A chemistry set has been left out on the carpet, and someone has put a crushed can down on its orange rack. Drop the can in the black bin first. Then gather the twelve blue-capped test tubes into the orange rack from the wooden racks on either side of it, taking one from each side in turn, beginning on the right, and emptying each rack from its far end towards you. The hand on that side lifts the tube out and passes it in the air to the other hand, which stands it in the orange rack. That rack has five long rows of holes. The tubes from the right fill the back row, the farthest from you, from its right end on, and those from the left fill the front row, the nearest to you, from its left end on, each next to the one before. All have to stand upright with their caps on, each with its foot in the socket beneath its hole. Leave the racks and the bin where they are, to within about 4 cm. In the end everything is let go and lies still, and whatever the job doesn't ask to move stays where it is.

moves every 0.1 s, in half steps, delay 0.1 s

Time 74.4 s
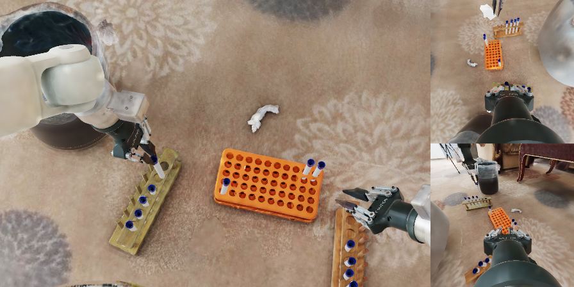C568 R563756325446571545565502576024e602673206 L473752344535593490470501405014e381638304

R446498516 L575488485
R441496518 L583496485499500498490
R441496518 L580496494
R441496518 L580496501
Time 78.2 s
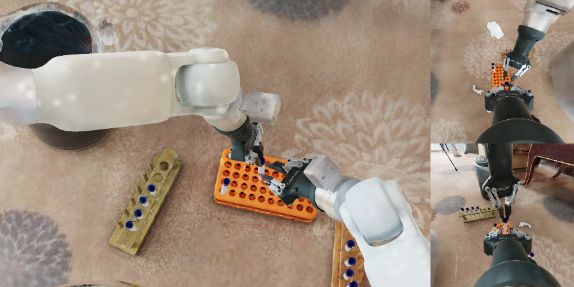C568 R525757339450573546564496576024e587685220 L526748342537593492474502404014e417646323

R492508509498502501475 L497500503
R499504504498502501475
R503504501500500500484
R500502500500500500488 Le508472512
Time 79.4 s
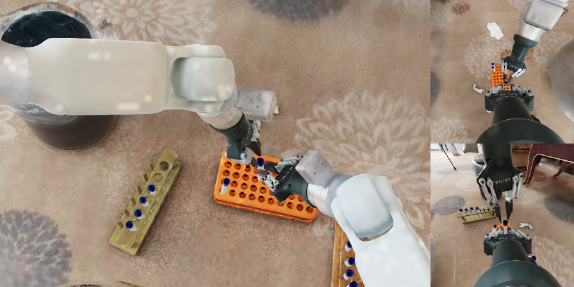C568 R522759341450573546565497576012e585686222 L523744343538592493475503403025e415635326

R484524495 L435512469497484486500
R479528494499500504490 L449510467499484484500e423494460
R475532496 L447514469497480480500e419494453
R476534491497500503490 L437524468497482484500
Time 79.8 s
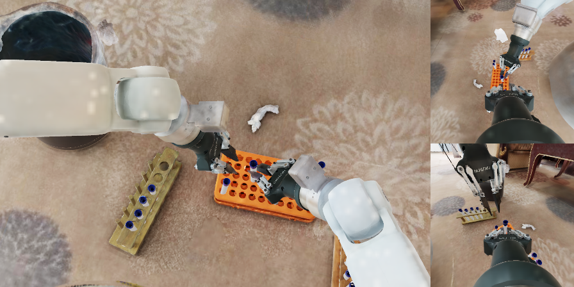C568 R519763341449572547565497576012e582687222 L514745339549587498485506401025e399636319

R475534494497500503490 L440524465496480482500
R473536496499500504490 L442522467497478480500
R475534494 L441524469496480482500
R483528493 L451520472495484485500
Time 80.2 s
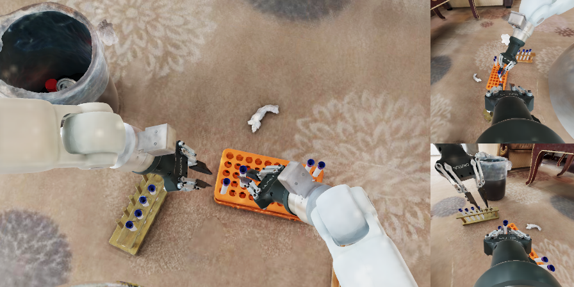C568 R514770340447571546565500576012e578689223 L500749334562579505502506400025e383636307

R486518496499500503490 L457516479498486488500
R489514497 L460516482499486490500
R491512497 L469512483497490492500
R491510497 L472512486496492495500
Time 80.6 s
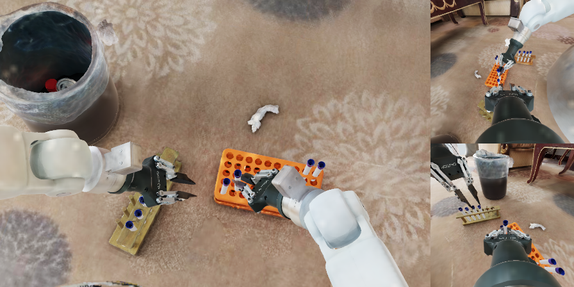C568 R511774339446571546565501576012e576690224 L493752330568573511511504401025e377635300

R493508498 L480508492498492494500
R495506497 L481510494499492496500
R496506499 L480510496499494498500
R495506497501498502490 L480510496499494496500
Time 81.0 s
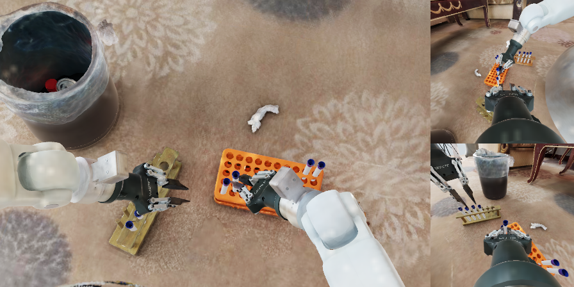C568 R510775339446571546565501576012e575691224 L490753328570570513515503401025e374635297

R495506497 L480510496499494496500
R497504499 L478510497497494499500
R496502499 L485506501
R496500499 L490504501
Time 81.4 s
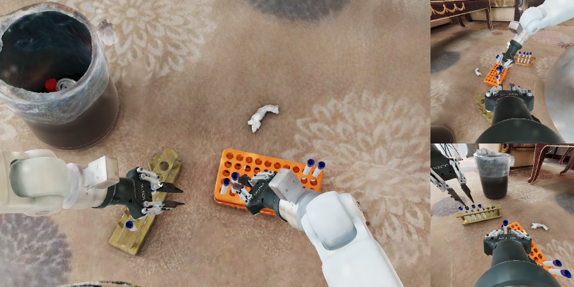C568 R510776339445570545565501576012e575691224 L488754327572568514517502401025e373635296

L494504500
L494504502
L494504502
L494504502
L497502503
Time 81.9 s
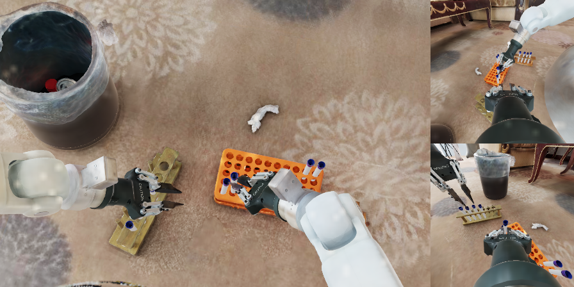C568 R510776339445570545565501576012e574691224 L487754327572568514518502402025e373635296

hold
hold
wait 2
R499506503
R496514506496500501490
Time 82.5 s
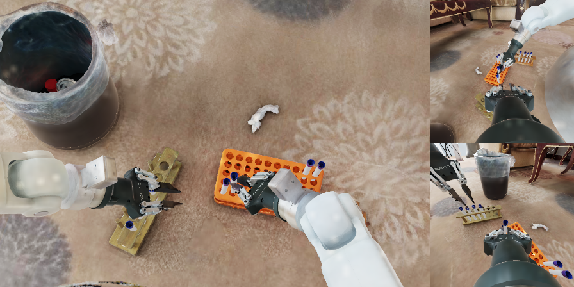C568 R509776339445570545565501576012e574691225 L487754327571569514518502402025e373635296

R497524505
R503530501
R508542491
R515554487
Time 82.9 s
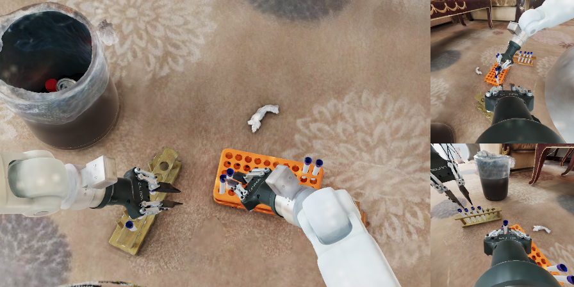C568 R507777342443568546564502577012e572691227 L487754327571569514518502402025e373635296

R519552481494502496490
R525562475491502492490
R528568470491502491490e508496506
R528574470491502491490e508496506
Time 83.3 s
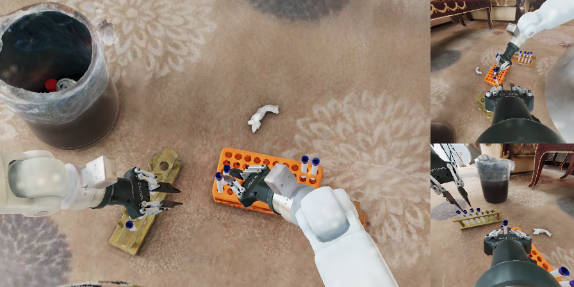C568 R505777344441566547563502577012e571691229 L487754327571569514518502402025e373635296

R532574464489502491490
R537580460488502489490
R537586458487502487490
R537592458487502487490
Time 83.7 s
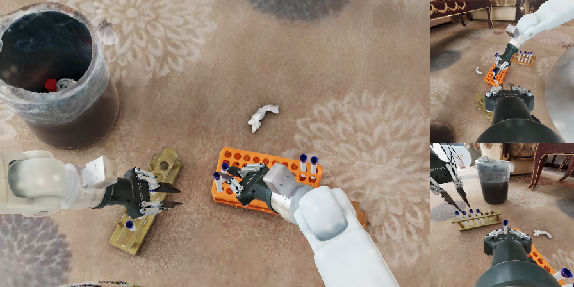C568 R504777345440564548563501577012e572691230 L487754327571569514518502402025e373635296

R539596458485502488490
R538596456485502488490
R538596456485502488490
R538596456485502488490
R538596456485502488490
R538596456485502488490
R538596456485502488490
R539596453485502488490
R539596453485502488490
R539596453485502488490
R539596453485502488490
R539596453485502488490
R539596453485502488490
R539596453485502488490
R500500500500500500490
hold
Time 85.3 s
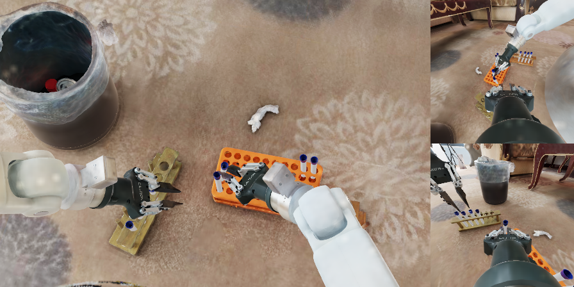C568 R504777346440564548563501577012e571691231 L487754327571569514518502402025e373635296

R503496497
R503498495
R503500497
hold
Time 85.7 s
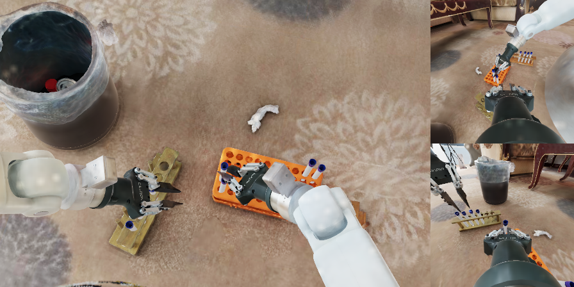C568 R504777345440564548563501577012e572691231 L487754327571569514518502402025e373635296

hold
hold
R510498499
R516494497498500501490
R526490496497500503490
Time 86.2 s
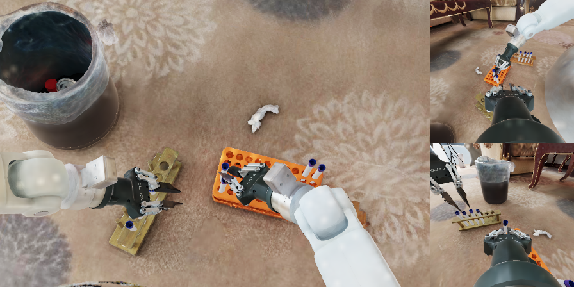C568 R505777345440564548563502577012e572691230 L487754327571569514518502402025e373635296

R528488495497500505490
R523488499
R513490496499500503490
R507494489497500505490
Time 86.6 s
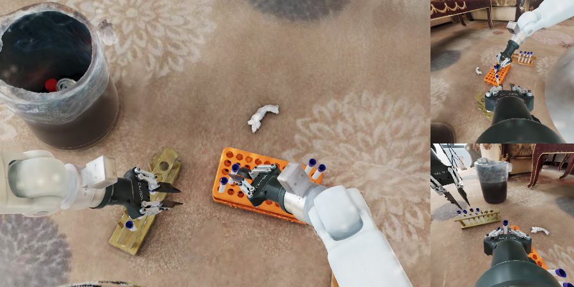C568 R509775343439564546563505577012e575690229 L487754327571569514518502402025e373635296

R512498485
R510500486497500503490e517494494
R506496492e515494499
R504498492
